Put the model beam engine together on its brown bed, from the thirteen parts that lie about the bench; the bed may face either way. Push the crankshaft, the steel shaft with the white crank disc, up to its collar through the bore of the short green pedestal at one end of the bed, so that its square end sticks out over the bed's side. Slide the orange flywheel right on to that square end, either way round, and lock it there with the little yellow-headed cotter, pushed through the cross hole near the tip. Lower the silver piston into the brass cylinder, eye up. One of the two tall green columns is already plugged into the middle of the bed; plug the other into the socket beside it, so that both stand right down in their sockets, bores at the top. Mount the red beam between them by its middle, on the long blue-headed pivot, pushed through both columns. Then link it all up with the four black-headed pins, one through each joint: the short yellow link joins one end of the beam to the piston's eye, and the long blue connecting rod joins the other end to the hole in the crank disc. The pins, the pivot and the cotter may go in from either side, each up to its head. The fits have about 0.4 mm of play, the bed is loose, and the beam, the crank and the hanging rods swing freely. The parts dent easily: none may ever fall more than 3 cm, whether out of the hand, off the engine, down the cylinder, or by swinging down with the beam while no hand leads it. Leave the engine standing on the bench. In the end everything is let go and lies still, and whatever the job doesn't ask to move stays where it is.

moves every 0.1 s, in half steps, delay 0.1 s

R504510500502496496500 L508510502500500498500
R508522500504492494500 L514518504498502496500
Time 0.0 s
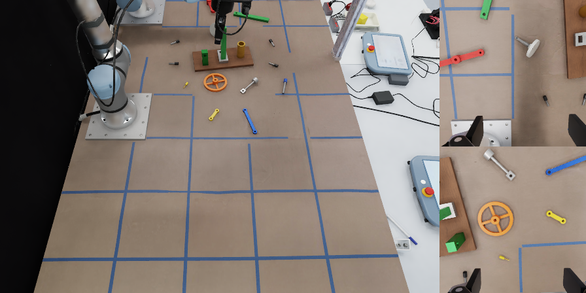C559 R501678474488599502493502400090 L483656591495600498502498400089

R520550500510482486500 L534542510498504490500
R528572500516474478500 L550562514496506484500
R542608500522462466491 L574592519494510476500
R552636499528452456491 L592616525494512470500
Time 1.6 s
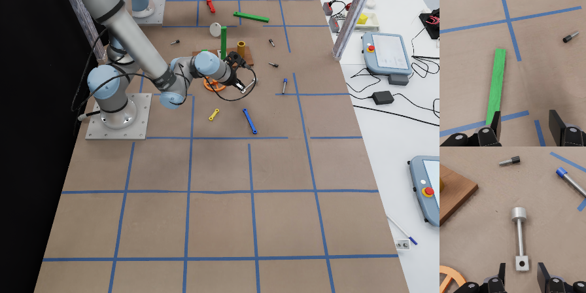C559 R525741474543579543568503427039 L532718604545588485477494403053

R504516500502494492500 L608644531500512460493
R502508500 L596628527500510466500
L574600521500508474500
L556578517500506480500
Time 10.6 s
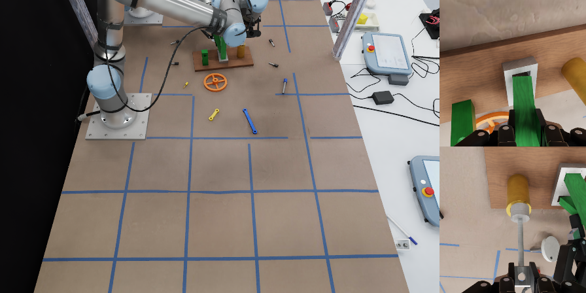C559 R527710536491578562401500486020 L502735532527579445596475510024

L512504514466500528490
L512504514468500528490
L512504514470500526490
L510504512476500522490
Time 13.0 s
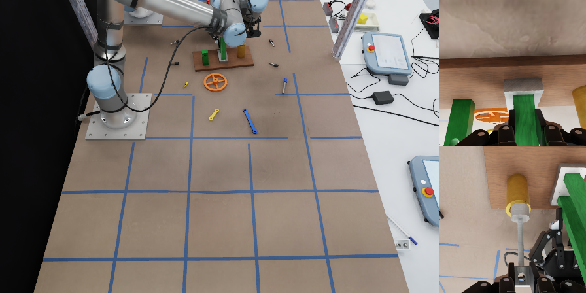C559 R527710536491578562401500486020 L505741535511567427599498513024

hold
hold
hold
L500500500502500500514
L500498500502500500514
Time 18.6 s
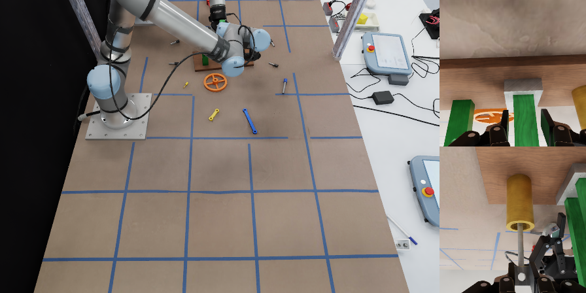C559 R528720532487555583401499486020 L505741535512568427599497514038

R500560500
R500550500
R500532500
R500520500
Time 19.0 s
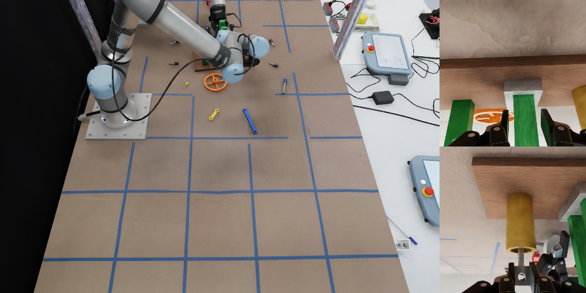C559 R528727532487555583401499486020 L505741535512568427599497514038

R500510500
R500504500
hold
hold
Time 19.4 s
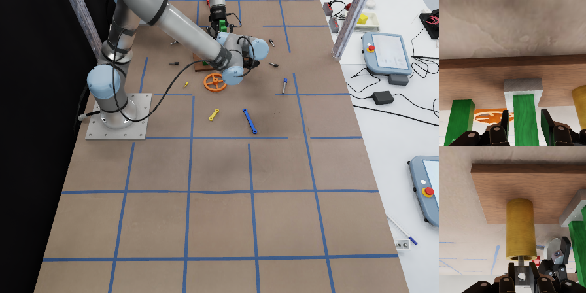C559 R528729532487555583401499486020 L505741535512568427599497514038

hold
R500500500500500500514
R500500500500500500514
R500500500500500500514
R500500500500500500514
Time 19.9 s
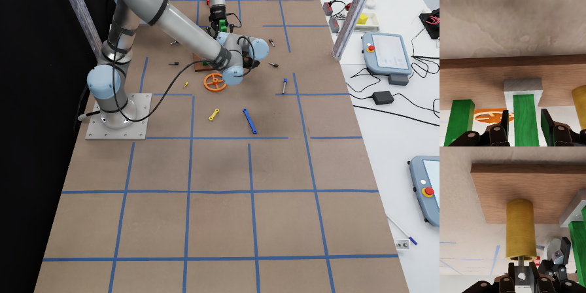C559 R528729532488555583401499486021 L505741535512568427599497514038

R500500500500500500511
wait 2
R500496494 L498498504
R502494490 L498494508
R502486478 L496484520
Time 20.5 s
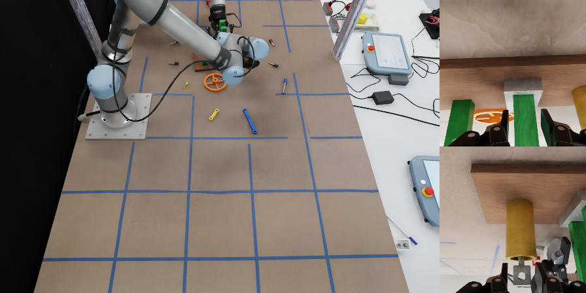C559 R528729532487555583401499486034 L505741535512568427599497514038

R504480466498498498500 L494476530500498502500
R498478452496490496500 L492466548504494510500
R493478440492482492500 L491462562508490516500
R479490430486464488500 L489460580514482530500
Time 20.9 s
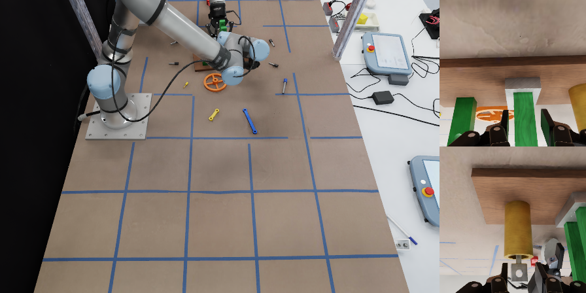C559 R528728529486556582401499484034 L504739538511568428599499514038

R467502424482450484500 L487462596520474542500
R449520420478430480495 L487466610529464556500
R435536421474416478495 L487470620535454566500
R425548419474402478493 L485476626541446574500
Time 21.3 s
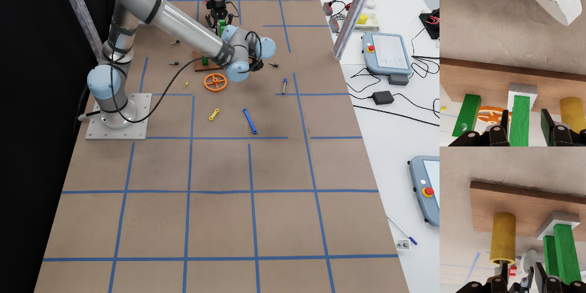C559 R524728520475563574406503466034 L503734549507575434596513525038

R417558421474394480490 L485478632547440578500
R417560423478390484495 L485480630549438576500
R419560425480390488500 L485482626551438572500
R429554433484402492500 L487482612547442562500
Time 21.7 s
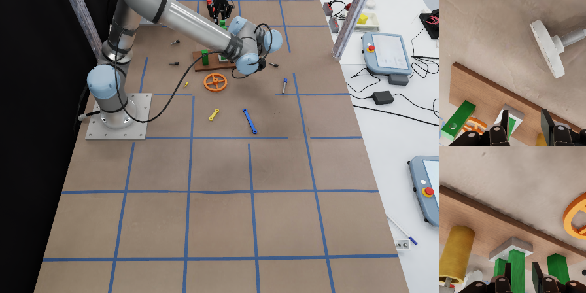C559 R515735511454573551429505430026 L501732564495586449579534550038

R437548441488412496500 L487484600545448552500
R452536452490432498500 L491486578534460540500
R464528464494446500500 L493490560528470530500
R478518476496466500500 L496494540518480520500
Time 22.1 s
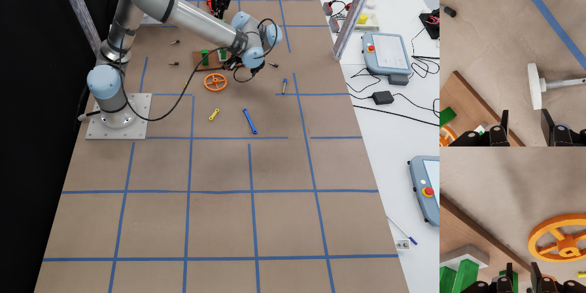C559 R506742503441576527460501408024 L500730576484592463557539572038

R488510486498480500500 L498498524510488512500
R494504492498490500500 L500498514506494506500
R498502496 L500500508
L500500504
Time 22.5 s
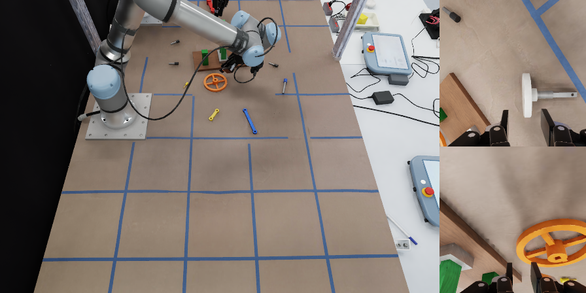C559 R504743501438576519471500404024 L499730580480592467550538578038

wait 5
R498504502 L500504500
R496508502 L498510498
R490518504 L496522496
R484528504 L494534494
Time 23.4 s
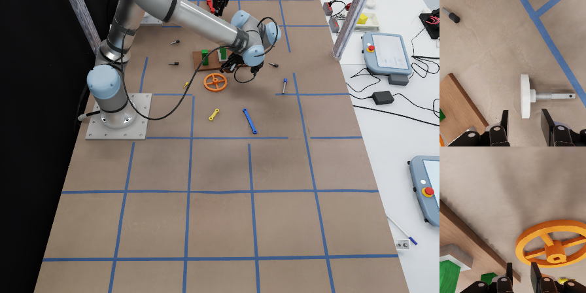C559 R504744501438577518471500404024 L500730580480593468550538578038

R476538506 L492546490
R474546508 L490552488
R474544508 L490550486
R476542508 L492548486
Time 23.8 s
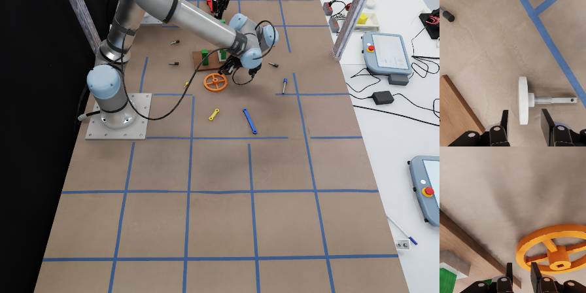C559 R502747502438577518471500404024 L499735580480593468550538578038

R480532506 L492538488
R484526504 L494530490
R488518502502498500476 L496520492500500500462
R492512502502498500476 L496512494500500500462
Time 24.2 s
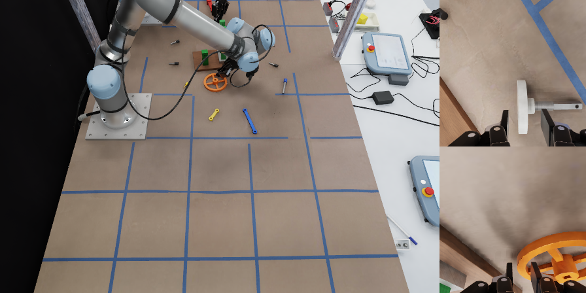C559 R500752502438577518471500404024 L498740579480593468550538578038

R494508500502498500476 L496506496500500500462
R496504500 L498504496
R496502500500500500490 L498502498500500500471
R496502500500500500490 L498502498500500500485
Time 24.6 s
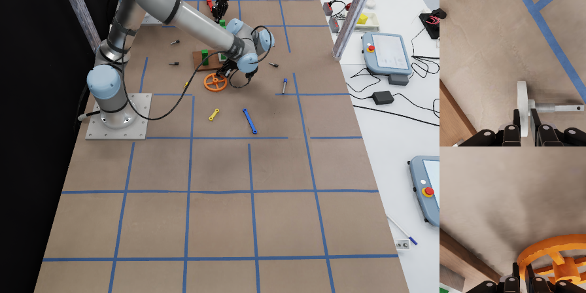C559 R499752503438577518472500404011 L498741578480593468549538578013

R496502500500500500490 L498502498500500500489
L498502498500500500489
L498502498500500502489
hold
R498496500 L496496498
R498490500 L496490498
R496472500504498500490 L496476498500504500490
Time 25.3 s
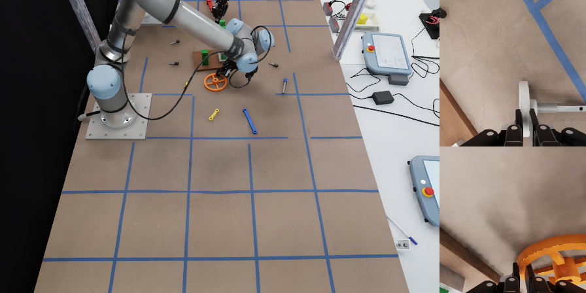C559 R499752503439577518472500404011 L498741578480593468549538578011

R494456498506496500490 L498462498498508496490
R490428496520488496490 L498448494498522492490
R486408492532480494490 L496440490496536488490
R476398486550468490490 L492444482494556482490
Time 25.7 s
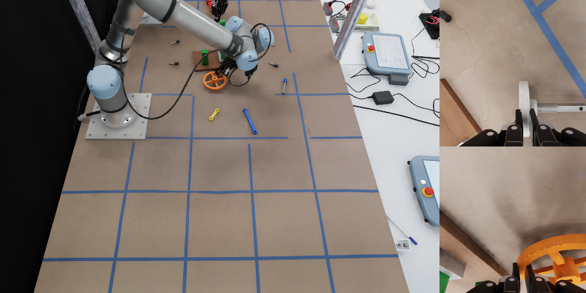C559 R498748502438576520474504404011 L498737578479593468552538576011

R466394482566460485490 L488448474494574478490
R458404480580450479490 L482460462492592474490
R454414478592446473490 L476472454490604472490
R452436478598442467490 L471482444490612470490
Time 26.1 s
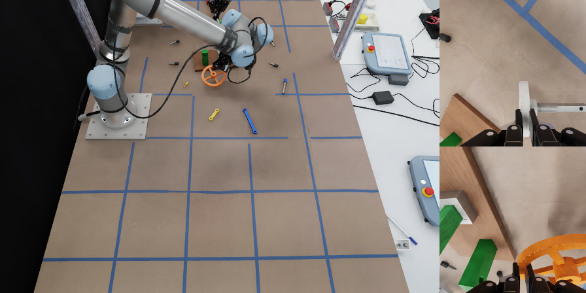C559 R495736501438573529490529405011 L496731575479594472574534557011

R452452476602442463490 L467488440488618470490
R452470478604442459490 L467492436488620472490
R452482478604444455490 L467494434488622472490
R452488478604446451490 L467496432488624474490
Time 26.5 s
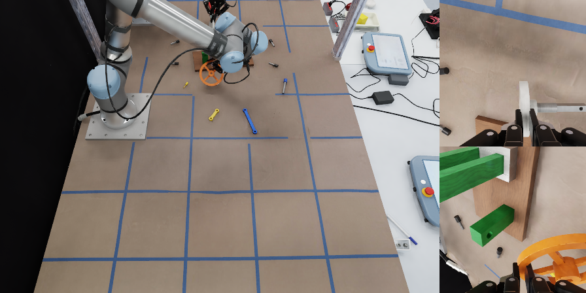C559 R489730498439567544518565426011 L492730568478595478596526514011

R452492478603448447490 L465498432488624476490
R456494480599454443490 L465498432486624478490
R458494484597458443490 L465500432486624480490
R464494494585464447490 L467500434486624482490
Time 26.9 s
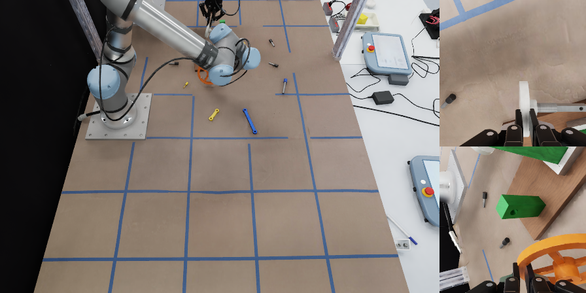C559 R483729495441557558546582466010 L488730560478596484592515463011

R468494502576470451490 L467500434488626484490
R474496512560476461490 L469500438488622486490
R480496518546484470490 L473500440488618488490
R486498520530490480490 L477502444490606490490
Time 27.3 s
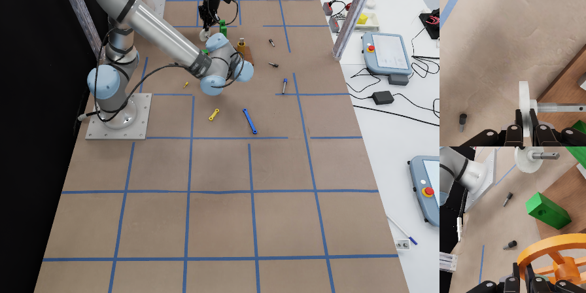C559 R479729495443548567565576500010 L484730552478597491562506421011

R490498520518494488490 L483502448492594492490
R494500514508496494490 L490502454494572494490
R496500510 L496502458496554496490
R498500506 L498500466496536498490
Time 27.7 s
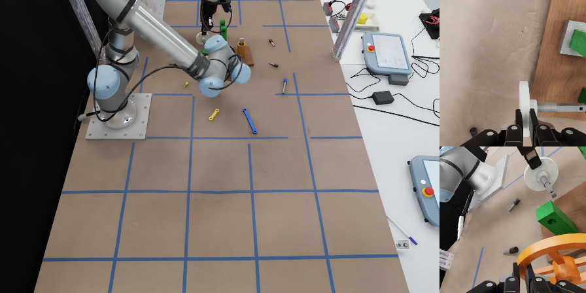C559 R478728497444545570570571510010 L482730546479598496526501403011

L500500472498522498490
L500500480498512498490
L500500488
L502498492
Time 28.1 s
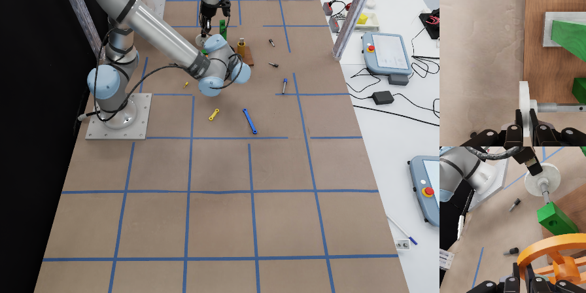C559 R478728498444545569570571510010 L482730542479598497515500401011

L502498496
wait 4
L500500500498500500490
L500502498496500500490
L500504498492500500490
L500506498490498500490
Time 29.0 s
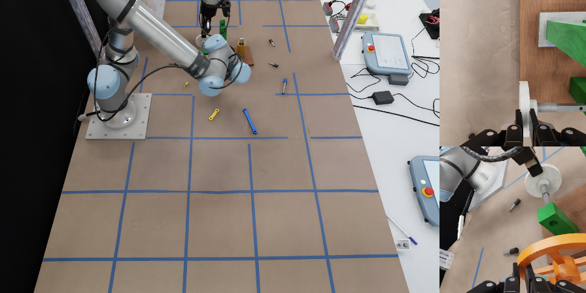C559 R478728498444545569570571510010 L482730541480598496514499401011

L500504498492498500490
L500502496
hold
L500500496
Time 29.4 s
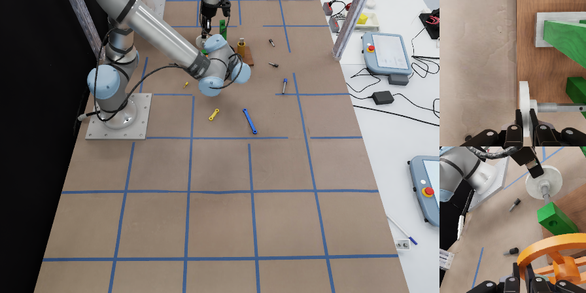C559 R478728498444545569570571510010 L482731541480598493514496401011

L502502496
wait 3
L500502498
L498502498
L498502498
L498502498
hold
L500502500
hold
hold
L500500500
L498500500
L498498498504500500490
L498496498
L500496498506500500490
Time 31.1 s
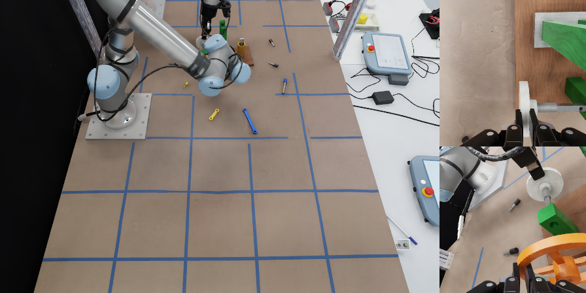C559 R478728498444545569570571510010 L482731540480598493514496401011

L502494498508500500490
L502494496508500502490
L502492496508500502490
L502494496506500502490
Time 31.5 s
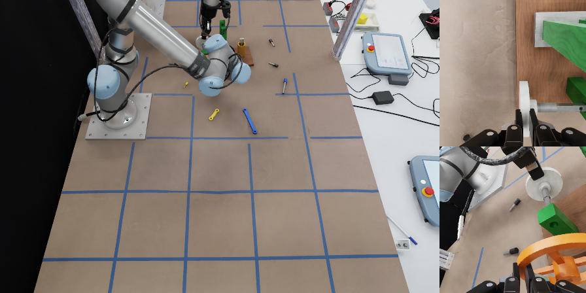C559 R478728498444545569570571510010 L482731540480598495514498401011

L502496498
hold
hold
hold
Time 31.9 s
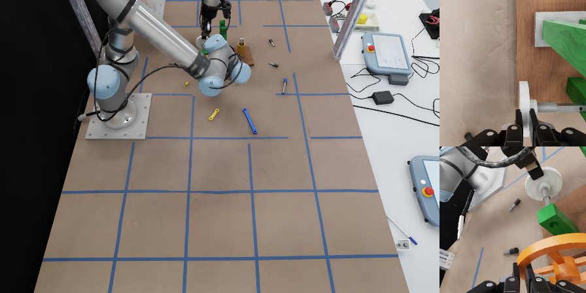C559 R478728498444545569570571510010 L482730539479598497514501401011

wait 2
L500498494
L502498490
L502500480
L504500470
L506500460
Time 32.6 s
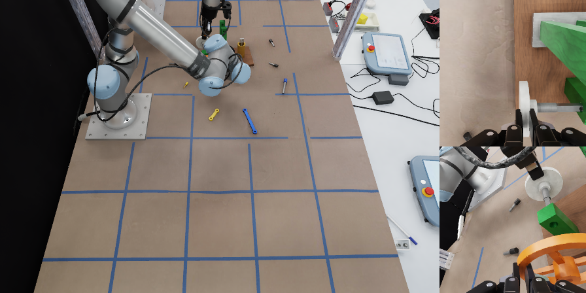C559 R478728498444545569570571510010 L483730538479598498514501401011

L506500454
L504500460
L504500466
L502500474
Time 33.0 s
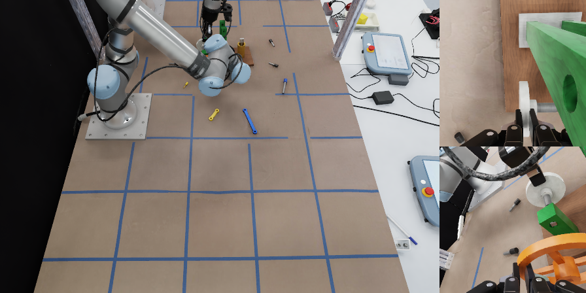C559 R478728498444545569570571510010 L484730533479598498514501401011

L502502482
L502502486
L502500490
L500500494
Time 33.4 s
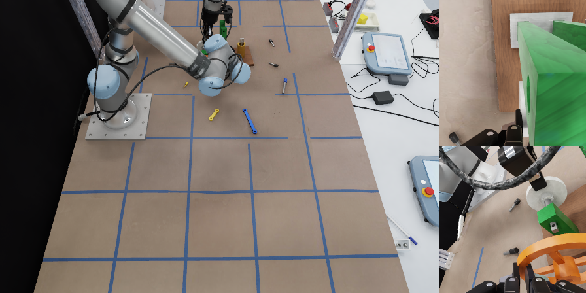C559 R478728498444545569570571510010 L484730531479598498514501401011

L500498494
L500498496
L498498496
L498500496
L498502496
L500502496
L500502496
L502502496
L502500496
hold
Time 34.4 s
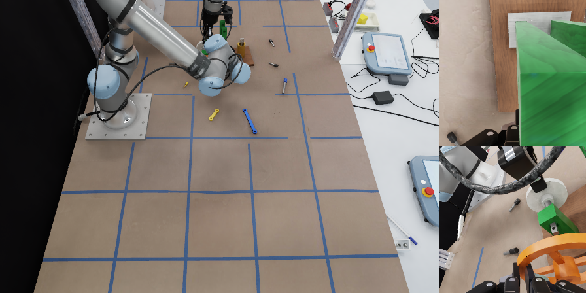C559 R478728498444545569570571510010 L484730530479598498514501401011

L502498498
L500498498
L498498498
hold
L498500498
hold
L500500500
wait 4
L500500500500498500490
L500500500
L498500498500494500490
L498500496500492500490
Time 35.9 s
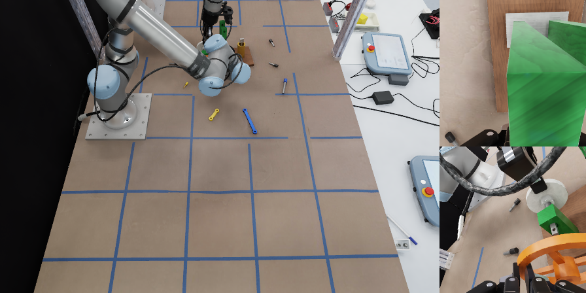C559 R478728498444545569570571510010 L484730529479598498515501401011

L500502496498494500490
L500502496496498500490
L502500494498504500490
L504500494500508500490
